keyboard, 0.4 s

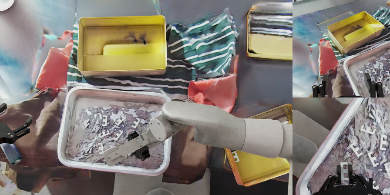R -44 936 26, -40 88 -24, -51 0 86, 13. L -328 724 105, 39 56 73, 89 -1 -46, 71. Camera 1000, 0 98 21, 100 0 0

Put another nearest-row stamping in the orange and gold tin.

R> d15 l1 x1
